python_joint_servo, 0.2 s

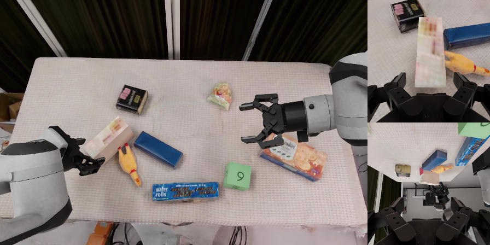R joints -15 6 -1 -137 62 101 -8, 445 -163 216, -1 90 -43, -100 -1 1, 85. L joints -31 -5 40 -162 -93 157 91, 384 275 90, 43 -38 -82, -63 -78 3, 85. Camera 180 2 852, 38 -1 -93, 4 -100 2
right.servo_j([-0.258, 0.096, -0.014, -2.394, 1.080, 1.757, -0.147])
right.gripper.move(0.085)
left.servo_j([-0.544, -0.094, 0.701, -2.827, -1.629, 2.739, 1.597])
left.gripper.move(0.085)

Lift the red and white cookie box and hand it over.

right.servo_j([-0.259, 0.088, -0.015, -2.407, 1.090, 1.755, -0.152])
left.servo_j([-0.572, -0.042, 0.676, -2.796, -1.712, 2.750, 1.633])
